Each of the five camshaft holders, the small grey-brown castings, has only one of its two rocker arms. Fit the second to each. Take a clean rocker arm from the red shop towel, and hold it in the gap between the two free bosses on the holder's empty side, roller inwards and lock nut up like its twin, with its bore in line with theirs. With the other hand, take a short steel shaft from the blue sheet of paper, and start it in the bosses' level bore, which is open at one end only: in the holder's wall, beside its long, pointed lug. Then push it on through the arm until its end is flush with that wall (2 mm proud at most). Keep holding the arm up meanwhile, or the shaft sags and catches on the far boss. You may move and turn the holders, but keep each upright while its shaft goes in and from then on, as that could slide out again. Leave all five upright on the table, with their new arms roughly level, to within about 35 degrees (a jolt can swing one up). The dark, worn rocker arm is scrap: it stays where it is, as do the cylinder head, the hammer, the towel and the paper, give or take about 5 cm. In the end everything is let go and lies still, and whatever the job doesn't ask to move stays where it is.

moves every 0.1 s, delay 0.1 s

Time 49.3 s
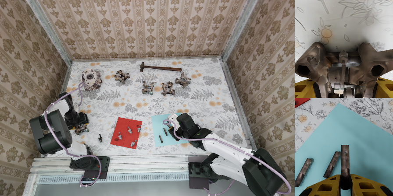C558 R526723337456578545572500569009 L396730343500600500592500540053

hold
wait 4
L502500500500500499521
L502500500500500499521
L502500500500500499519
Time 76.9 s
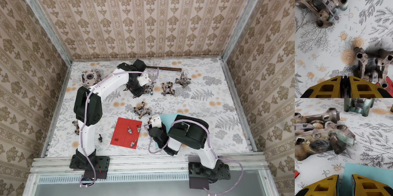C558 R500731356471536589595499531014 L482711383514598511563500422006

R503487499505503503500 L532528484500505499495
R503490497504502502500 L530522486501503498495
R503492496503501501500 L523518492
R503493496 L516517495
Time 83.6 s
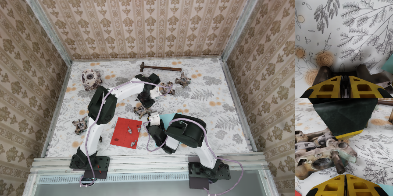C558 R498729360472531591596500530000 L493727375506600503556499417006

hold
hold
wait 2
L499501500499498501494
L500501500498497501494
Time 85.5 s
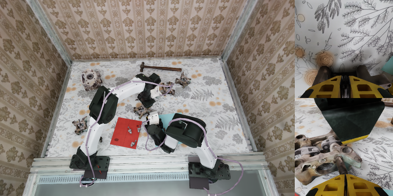C558 R496728361471530591595501530000 L493728375505600501558498419006

R498502507
R498502507
R500503505
R501503504
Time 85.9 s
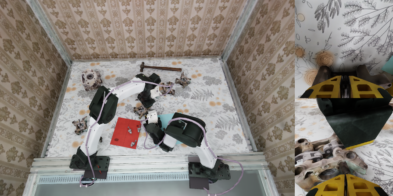C558 R494727362471530591595502530000 L493728375505600501558498419006

R502503503
R503502502
R503502502
R503502502
R503501502
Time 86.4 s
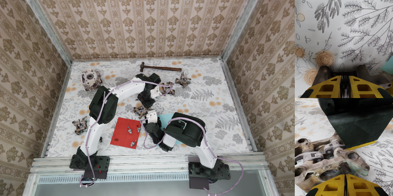C558 R494728363471531591595501530000 L493728375505600501558498419006

R503501502
R503501502
R503501502
R503501501
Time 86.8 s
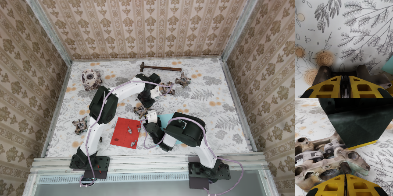C558 R494728363470532590595501531000 L493728375505600501558498419006

R503500501
R503500501
R502500501
R502500501
R502500501
R502500501
R502500501
hold
R496497497
R494497496
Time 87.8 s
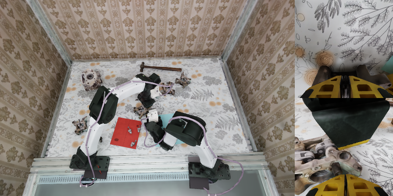C558 R496729364473532591596499528000 L493728375505600501558498419006

R495497497
R500498494
R503499491
R505499490
R506498489
R505495491502500504500
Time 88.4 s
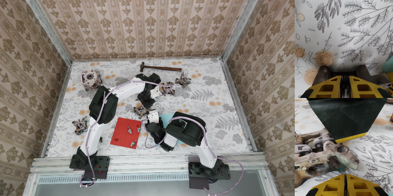C558 R498731362474534590596497529000 L493728375505600501558498419006

R504492491503499505500
R504491491503499505500
R501491493503499505500
R497490494502500505500
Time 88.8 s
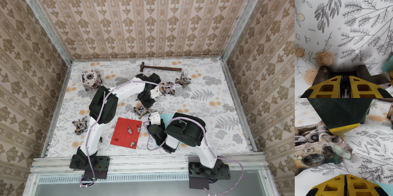C558 R500731360474534590596497529000 L493728375505600501558498419006

R495489495502500505500 L500500500499501501494
R494490495502499505500 L500500501498502502494
R495490496502500505500
R496491497502500505500 L499502500
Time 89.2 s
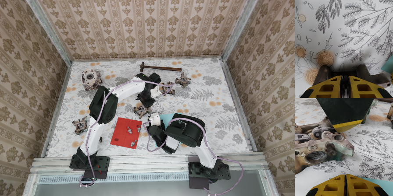C558 R499731360474534590596496529000 L493728375504600500558498419006

R496491498502500505500
R497491499502500505500
R497491499502500505500
R496491498502499505500
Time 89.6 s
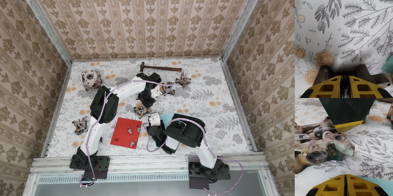C558 R499731359474533591596496529000 L493727375503600500557498418006

R496491499501499505500
R497493499501500505500
R499494499501500504500
R499495499
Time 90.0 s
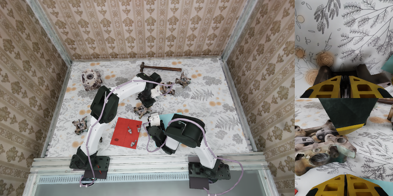C558 R498730359473532591596499529000 L493727375503600499557498418006

R500497499
R500497500
hold
hold
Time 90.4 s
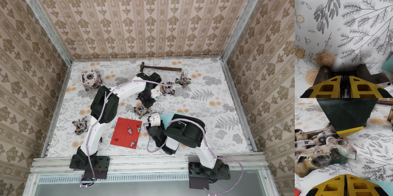C558 R498729359472530591596501529000 L493728375503600499557498418006

hold
R501502500
R501502500
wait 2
L500501500499499501494
hold
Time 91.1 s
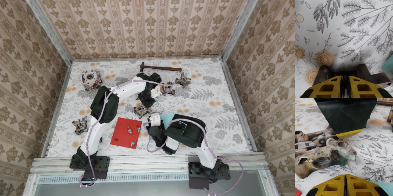C558 R498728359472530591596501529000 L493728375503600499557498418006

hold
hold
hold
hold
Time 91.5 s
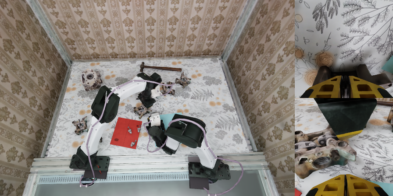C558 R498728359472530591596501529000 L493728375502600498557497418006

R499501502
R497500504
R496499505
R494499507
R492498508
R491498509
R492500509
R494503510498499497500
R494504510498499496500
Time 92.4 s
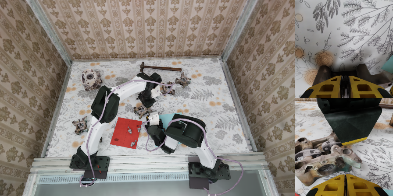C558 R496726361472528592596503529000 L493728375502600498557497418006

R494506510498499496500
R495506507498499496500
R497507505498499496500
R499509504497499495500
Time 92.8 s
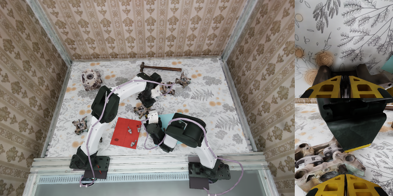C558 R495726362472528592596504528000 L493728375502600498557497418006

R499509504497499495500
R498508504497499496500
R498507504498499496500
R499506503498499497500
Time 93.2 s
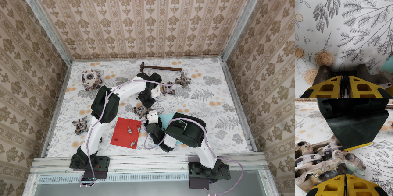C558 R495726363472529591596503529000 L493728375502600498557497418006

R500505502499499497500
R500505500
R500503500
R499503500
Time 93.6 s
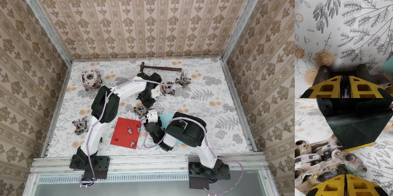C558 R494727363472531591596501529000 L493728375502600498557497418006

R500503500
R500502500
hold
hold
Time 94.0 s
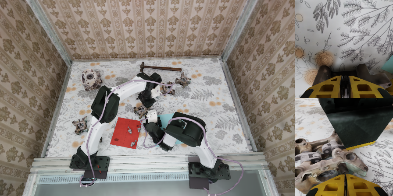C558 R494728363472531591596500529000 L493728375502600498557497418006

hold
R502500500
R504501500
R502500502
R500500505
R497499506
R494498508
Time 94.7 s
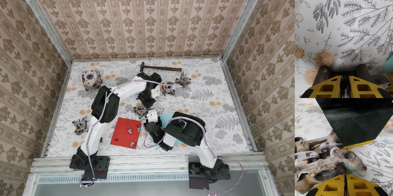C558 R495729364472532591596500529000 L493728375502600498557497418006

R495497506
R496498506
R496500506
R497501505
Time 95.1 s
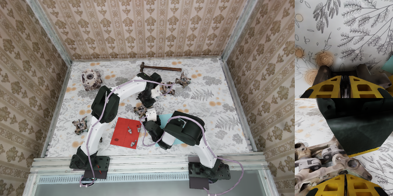C558 R493728366472530591596501529000 L493728375502600498557497418006

R498501503
hold
hold
hold
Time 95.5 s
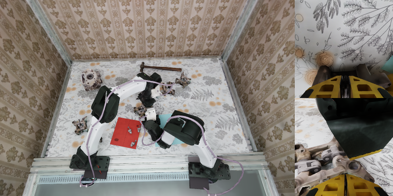C558 R493728366472531591596500529000 L493728375502600498557497418006

hold
hold
hold
hold
hold
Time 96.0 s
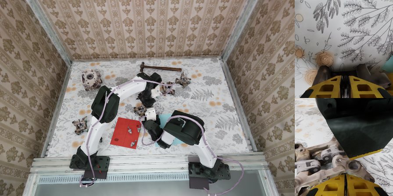C558 R493728367472531591596500529000 L493728375502600498557497418006

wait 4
R500498499 L500500500499500500514
R501497498 L500500500499500500506
R503495494 L500499500
R505494490 L500499498
R509492483 L500496498
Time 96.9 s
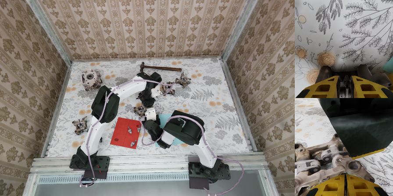C558 R493728367472531591596500529000 L493727375502600499557498418012

R513490476499500500500 L501493498
R517479467498500498500 L501488498
R518470460497499497500 L500485498
R538472473487501496500 L493484493499499501500
